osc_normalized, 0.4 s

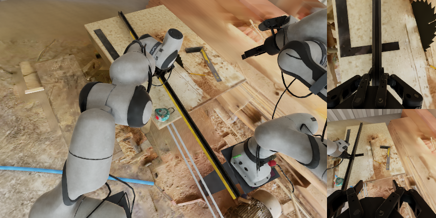R 354 -442 403, 49 -1 -87, 1 -100 2, 88. L 591 -132 97, 17 1 -99, 4 -100 0, 30. Camera -75 253 992, 43 -30 -85, -39 -91 12

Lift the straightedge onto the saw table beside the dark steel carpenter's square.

[0.000, 0.000, 0.000, 0.000, 0.000, 0.000, -1.00, -0.014, -0.078, -0.120, 0.005, 0.002, -0.001, 1.00]
